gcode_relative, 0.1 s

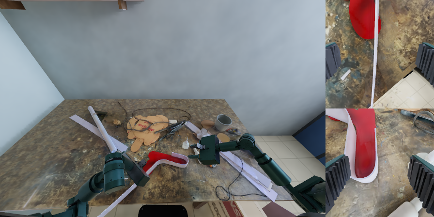R 391 -175 123, 23 67 -70, 95 -31 1, 61. L 267 115 133, 18 -16 -97, -67 -74 -1, 80. Base. Camera 55 1 775, 75 1 -66, 1 -100 0

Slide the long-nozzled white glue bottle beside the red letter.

T1 G91 G1 X12.1 Y-12.8 Z-6.8 A1.7 B-0.3 C0.0 S69.7
T2 G91 G1 X0.7 Y0.1 Z0.2 A0.1 B-0.1 C-0.2 S80.0
